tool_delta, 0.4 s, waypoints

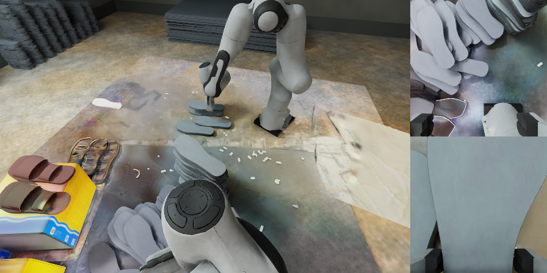R 47 774 962, 18 98 -2, 13 -1 99, 62. L -12 490 78, 0 100 -3, 93 1 37, 78. Camera 832, 0 74 67, 100 0 0

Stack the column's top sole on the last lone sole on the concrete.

R510505538501501500483 L500500500
